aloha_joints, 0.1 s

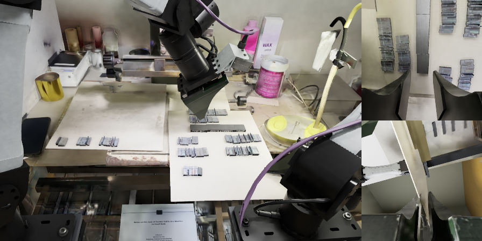R joints -60 144 50 -75 -49 -68, 124 -235 4, 33 94 -12, -27 -3 -96, 10. L joints -46 109 77 -32 21 41, 266 -106 66, 2 -54 -84, -100 3 -5, 34. Camera -246 2 416, 80 -10 -60, -9 -100 4
[-0.810, 1.907, 1.348, -0.565, 0.360, 0.722, 0.39, -1.053, 2.519, 0.872, -1.308, -0.847, -1.188, 0.12]

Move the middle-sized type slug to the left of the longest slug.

[-0.770, 1.752, 1.337, -0.703, 0.374, 0.774, 0.37, -1.036, 2.504, 0.878, -1.322, -0.891, -1.184, 0.00]
